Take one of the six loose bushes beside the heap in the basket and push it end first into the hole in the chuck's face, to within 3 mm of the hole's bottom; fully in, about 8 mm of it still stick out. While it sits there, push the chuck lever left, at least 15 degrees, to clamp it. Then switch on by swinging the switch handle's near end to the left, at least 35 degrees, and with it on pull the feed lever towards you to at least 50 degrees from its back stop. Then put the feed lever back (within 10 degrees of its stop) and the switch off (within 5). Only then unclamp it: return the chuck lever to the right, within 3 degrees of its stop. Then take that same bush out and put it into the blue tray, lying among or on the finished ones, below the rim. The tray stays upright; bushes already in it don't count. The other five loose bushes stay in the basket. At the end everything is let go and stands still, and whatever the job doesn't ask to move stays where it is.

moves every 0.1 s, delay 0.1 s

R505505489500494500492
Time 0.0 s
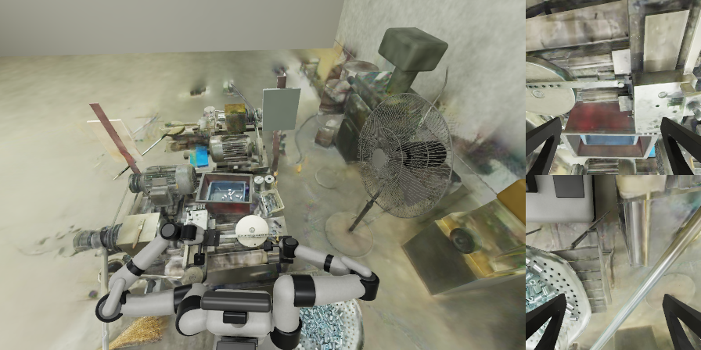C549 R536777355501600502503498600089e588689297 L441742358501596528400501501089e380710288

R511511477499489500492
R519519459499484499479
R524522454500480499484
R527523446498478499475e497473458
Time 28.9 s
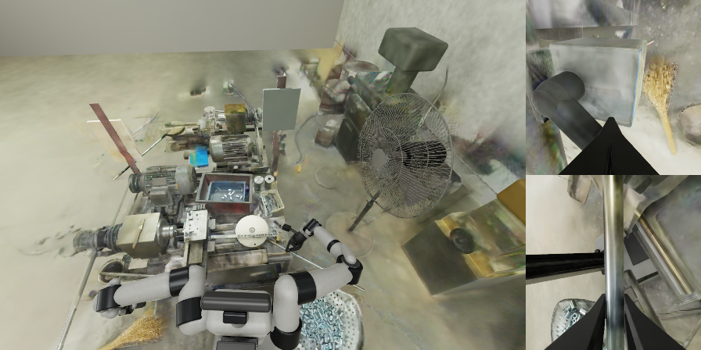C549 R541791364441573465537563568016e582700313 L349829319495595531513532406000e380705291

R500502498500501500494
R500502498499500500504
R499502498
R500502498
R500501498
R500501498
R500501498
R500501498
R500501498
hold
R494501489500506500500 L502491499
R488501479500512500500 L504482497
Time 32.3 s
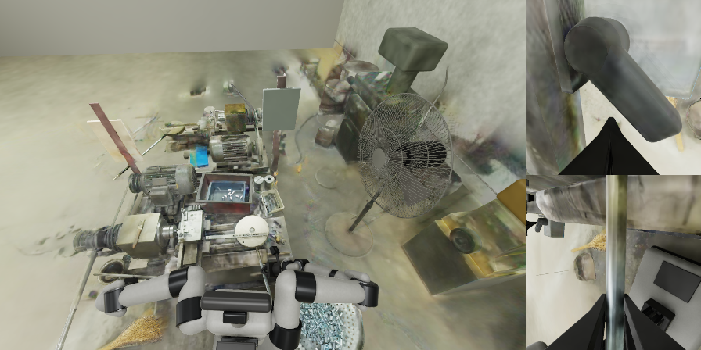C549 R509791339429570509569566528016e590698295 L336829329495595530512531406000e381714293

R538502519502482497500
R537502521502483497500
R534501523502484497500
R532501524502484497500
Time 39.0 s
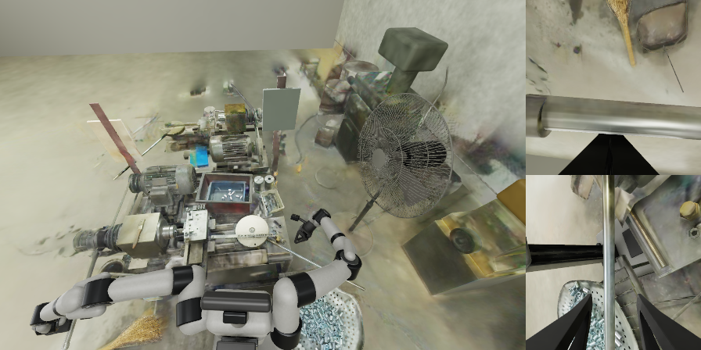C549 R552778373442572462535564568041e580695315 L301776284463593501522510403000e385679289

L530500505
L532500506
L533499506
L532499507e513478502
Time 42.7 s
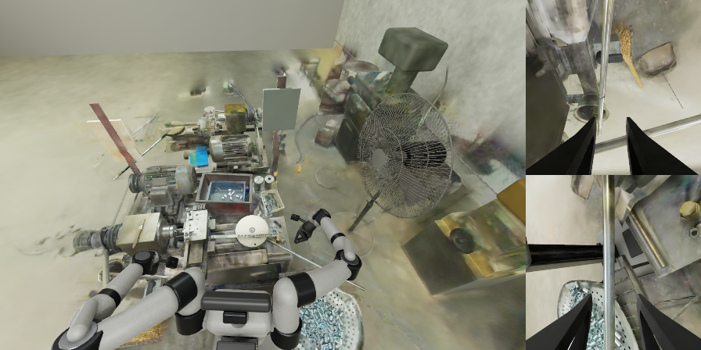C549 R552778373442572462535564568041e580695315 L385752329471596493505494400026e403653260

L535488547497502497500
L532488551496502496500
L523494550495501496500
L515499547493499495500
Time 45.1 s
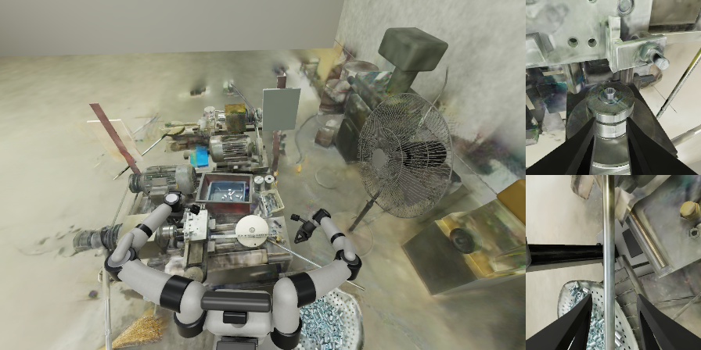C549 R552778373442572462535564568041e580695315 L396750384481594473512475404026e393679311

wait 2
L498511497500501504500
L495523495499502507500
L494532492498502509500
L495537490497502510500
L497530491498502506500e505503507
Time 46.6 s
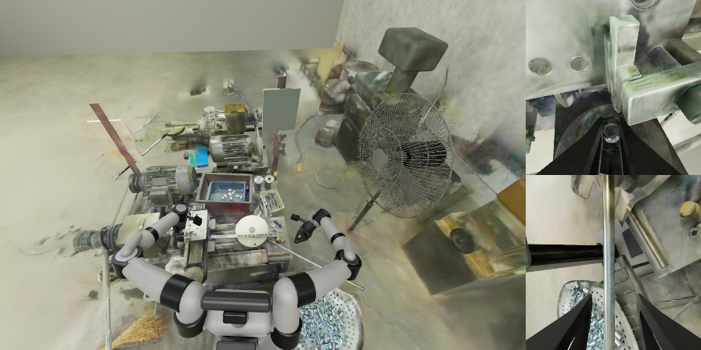C549 R552778373442572462535564568041e580695315 L393766380468591472512474404014e394682313

L497499500500500501487
L498499500501500501487
L502499501501500499490
L507499502501499496490
L511498503502497490490e502494499
L512498503503496485490e500494496
L508494504504495481490
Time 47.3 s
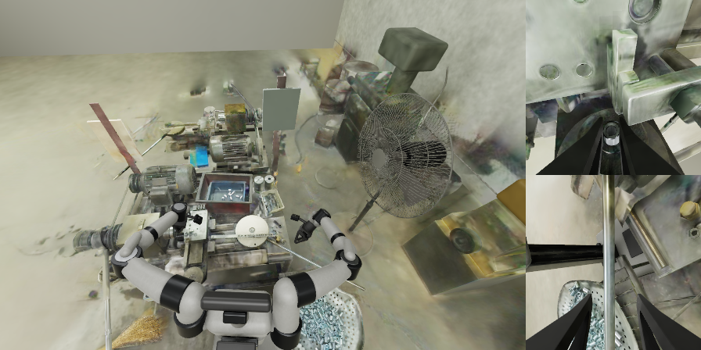C549 R552778373442572462535564568041e580695315 L395766381479594473513475404014e394681312

L508495503504495476490
L503496501503495480490
L500502495501495485490
L503500497500497492490
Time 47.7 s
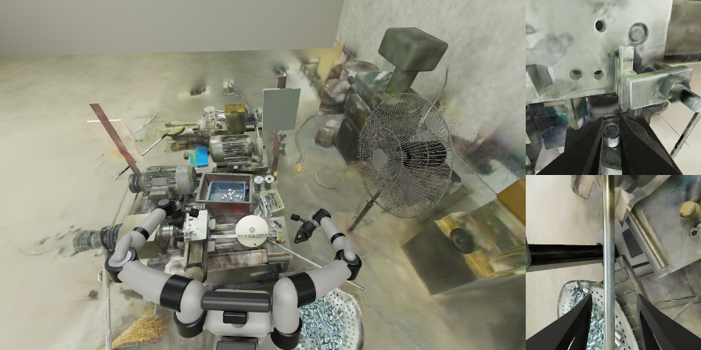C549 R552778373442572462535564568041e580695315 L399763383507597477511476403014e392680310

L503497499500499497490
L503482504499501504490
L502470506498502509490
L512463517501504511490
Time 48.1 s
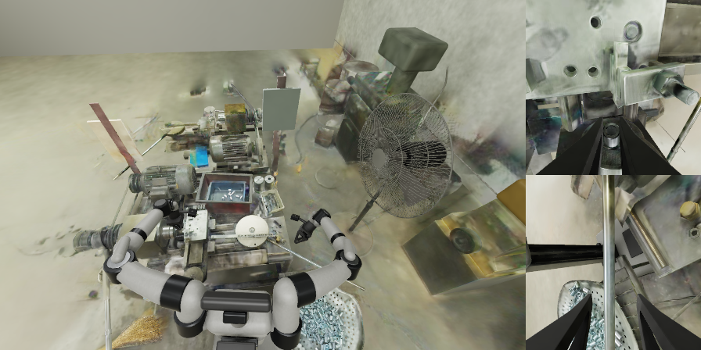C549 R552778373442572462535564568041e580695315 L397758384502597476513476404014e393679310

L524465526504506510490
L541478536508506505490
L552488543512505500490
L553498548515505498490
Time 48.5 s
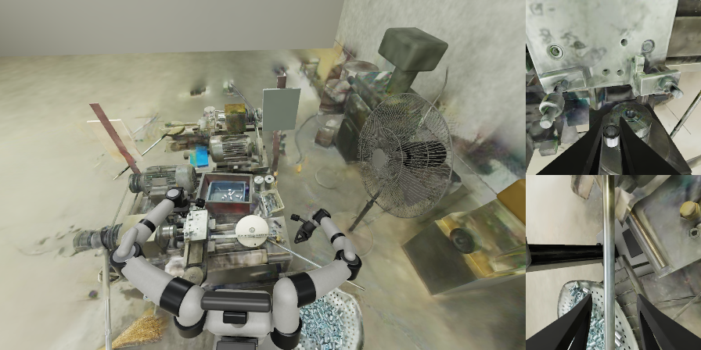C549 R552778373442572462535564568041e580695315 L410747397492599488510489401014e398678316

L550504548514505498490
L544515548512504498490
L538523548511503498490
L534532549510503498490
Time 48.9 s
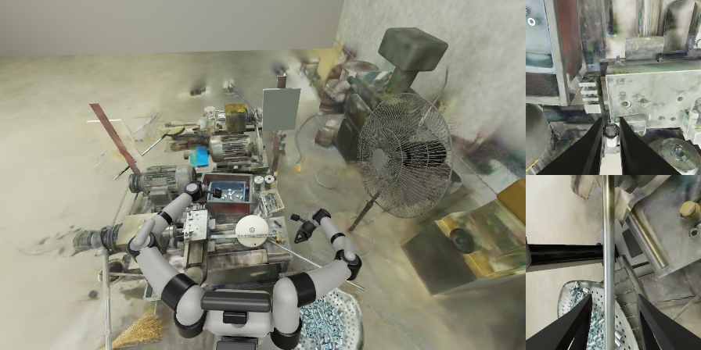C549 R552778373442572462535564568041e580695315 L427750418494599510504510401014e406684328

L533536550510503498490
L531538546508504498490
L530537541507504497490
L525530533506503497490
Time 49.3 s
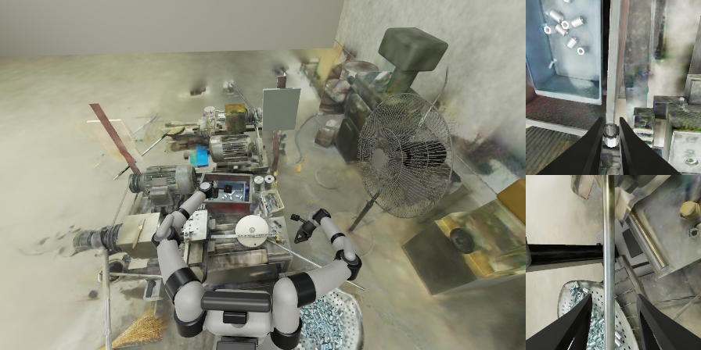C549 R552778373442572462535564568041e580695315 L437762438496597524501524403014e418696339

L521525526504502498490
L519521523504502499490
L519520522504502498490
L518517516503503498490
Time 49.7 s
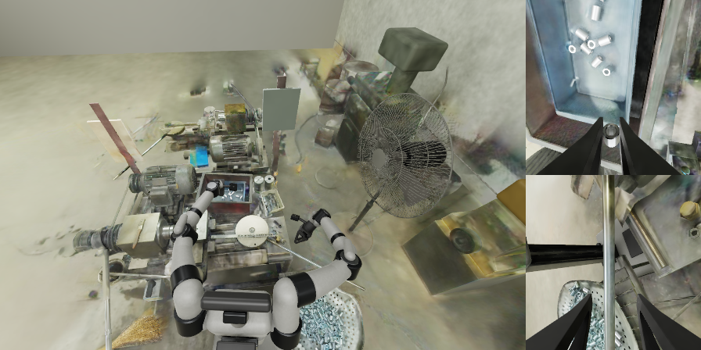C549 R552778373442572462535564568041e580695315 L443769449498595532500532405014e430703345

L515515510e521511507
L511509504
L508507498
L504504497
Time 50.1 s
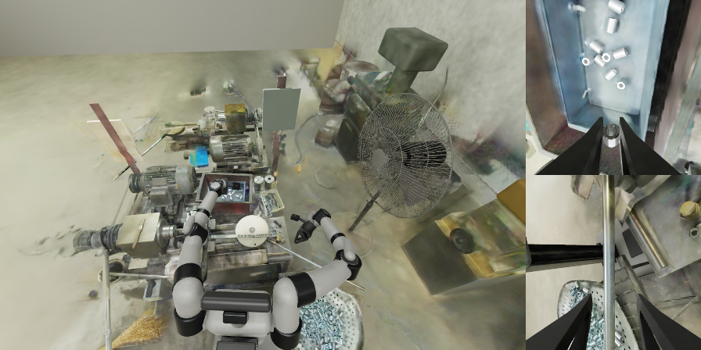C549 R552778373442572462535564568041e580695315 L445772453498594534498534406014e437705347

L503503498
L503504497
L503504497
L502503498
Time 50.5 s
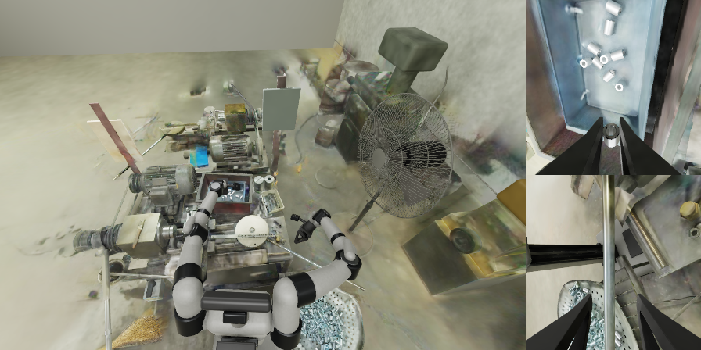C549 R552778373442572462535564568041e580695315 L446772452498594534498534406014e437706347

L501502499
hold
hold
hold
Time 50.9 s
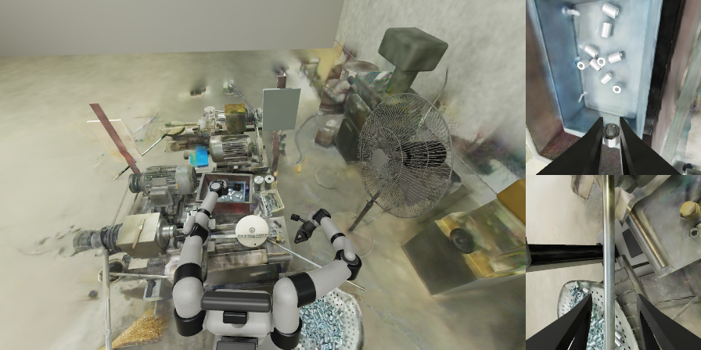C549 R552778373442572462535564568041e580695315 L446773452499594533498533406014e437706347

hold
L505510501501500500490
L510521501
L514529501502500500490
L515530502
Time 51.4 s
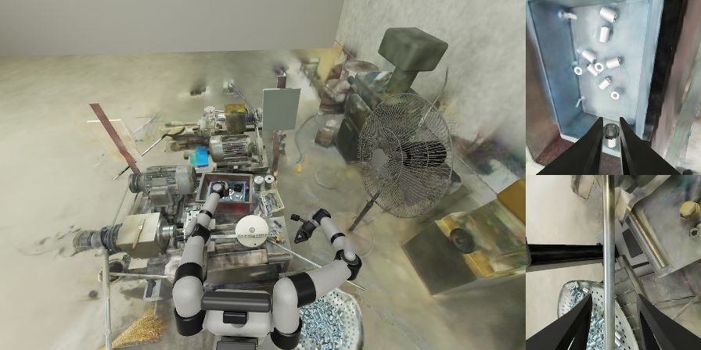C549 R552778373442572462535564568041e580695315 L449779452499594533499533406014e440710347

L511525502
L509523500
L507519500
L506515499
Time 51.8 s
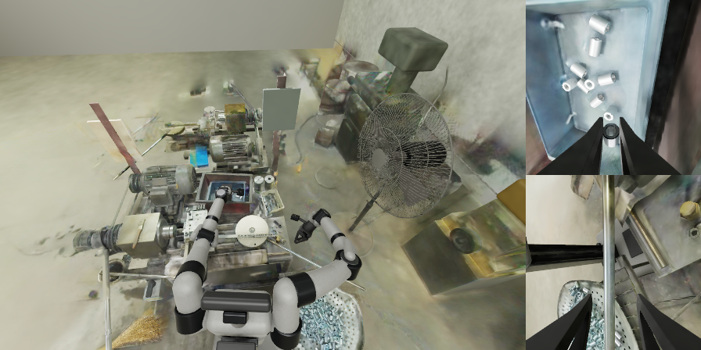C549 R552778373442572462535564568041e580695315 L451788453499594535499535406014e444718347

L505510500
L503506501
L503503501
L503501501
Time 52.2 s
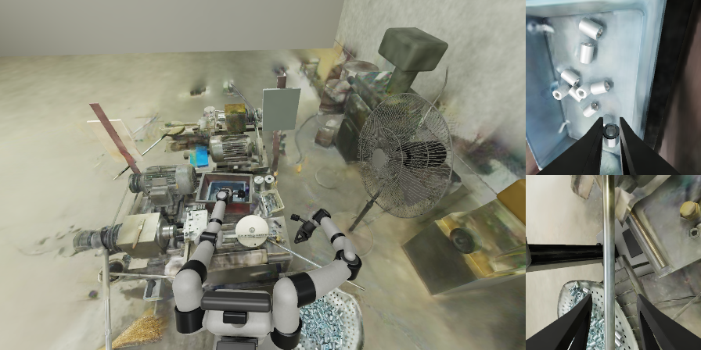C549 R552778373442572462535564568041e580695315 L452792452500594535499535406014e447722347

L502499501501501500514
L500498501501500501506
L499498501
L497498501
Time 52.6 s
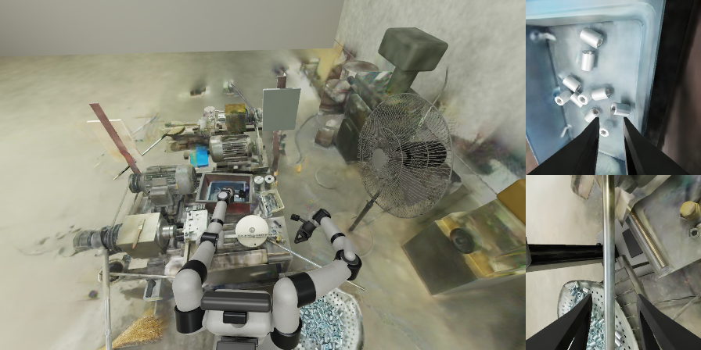C549 R552778373442572462535564568041e580695315 L455791453500594535498535406020e448723347

L493499501
L495499501
L498499501
hold
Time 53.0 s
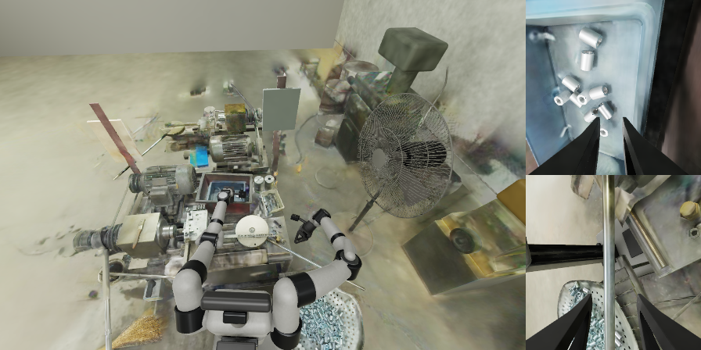C549 R552778373442572462535564568041e580695315 L454791453500594535498535406020e448723347

L500498500
L501497500
L499496500
L499493500
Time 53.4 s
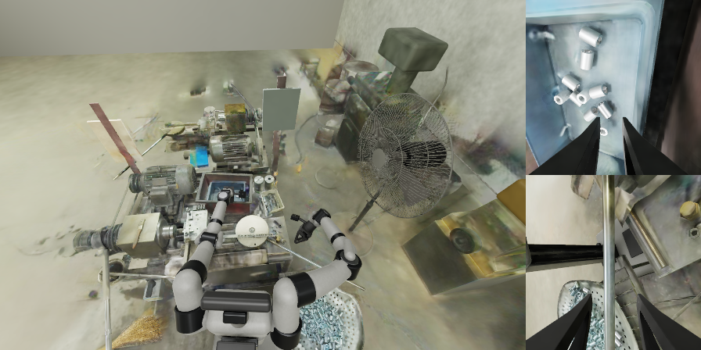C549 R552778373442572462535564568041e580695315 L454791452500594535498535406019e446723346

L498489500500500500505
L497484500500500500505
L496479499
L498474499
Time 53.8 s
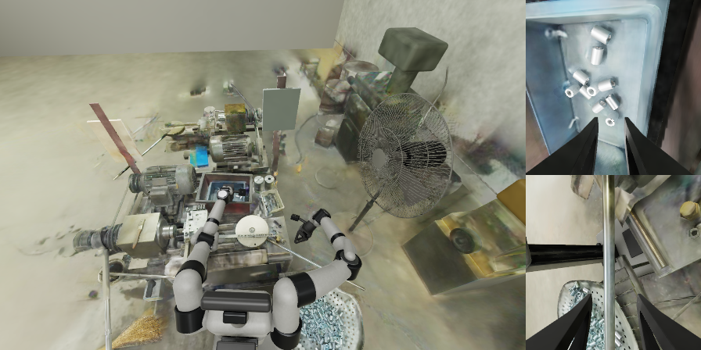C549 R552778373442572462535564568041e580695315 L453783453500593536498536407023e441723346

L499473498
L499471498
L500482499
L500495499e501503500
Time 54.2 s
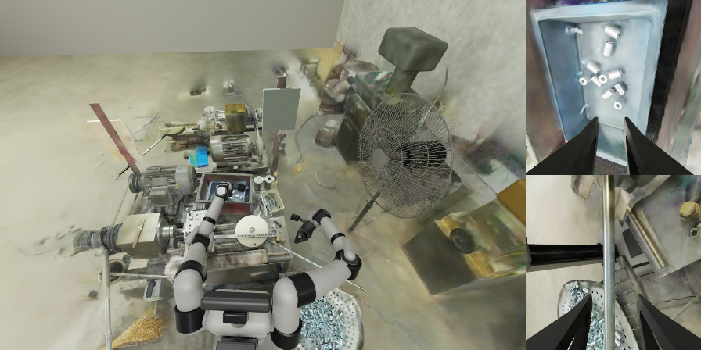C549 R552778373442572462535564568041e580695315 L453774453499593536498536407023e437724345

Le503504500
L502502499
L504502499
L504500499
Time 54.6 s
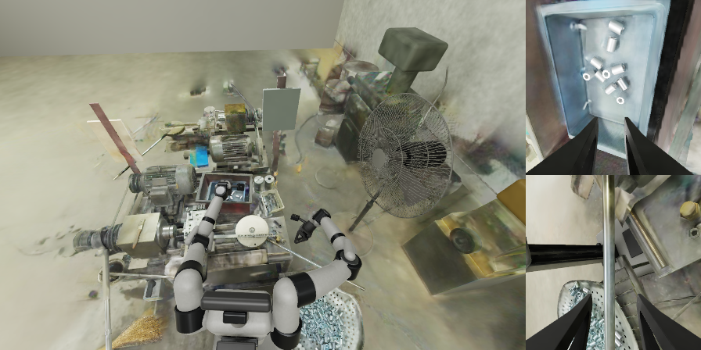C549 R552778373442572462535564568041e580695315 L452773453499593536499536407023e437724345

L503501499
hold
hold
hold
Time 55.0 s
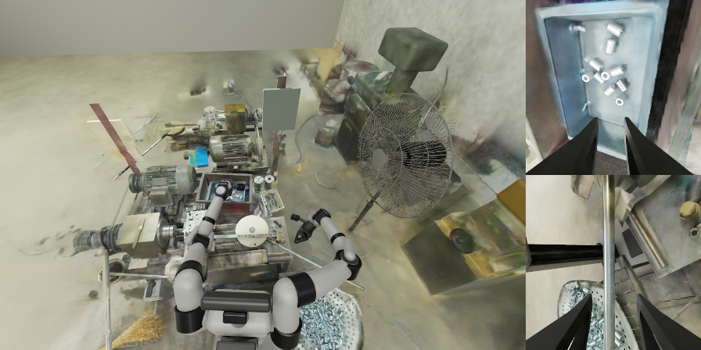C549 R552778373442572462535564568041e580695315 L453773453499593536499536407023e437724345

hold
hold
hold
hold
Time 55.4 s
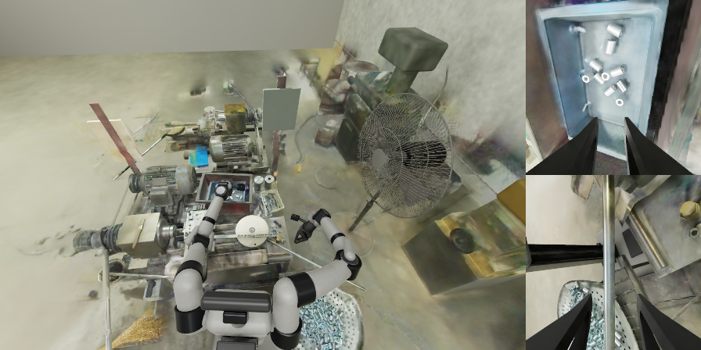C549 R552778373442572462535564568041e580695315 L453773453499593536499536407023e437724345

hold
hold
hold
hold
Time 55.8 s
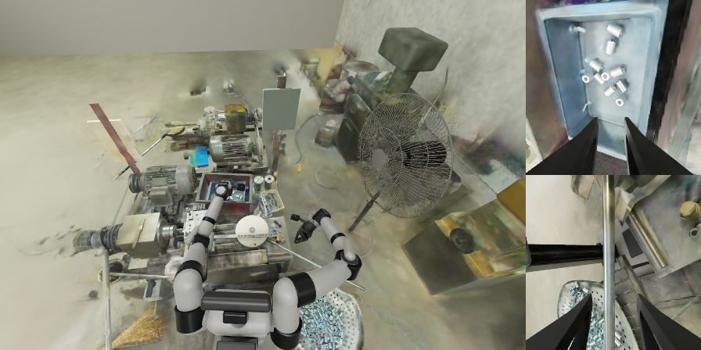C549 R552778373442572462535564568041e580695315 L453773453499593536498536407023e437724345

hold
hold
hold
hold
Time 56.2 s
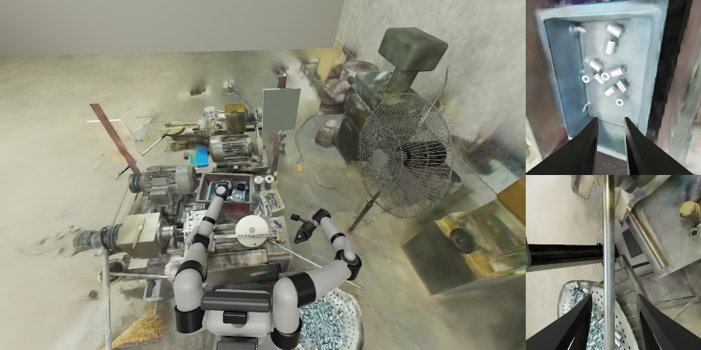C549 R552778373442572462535564568041e580695315 L453773453499593536498536407023e437724345

done
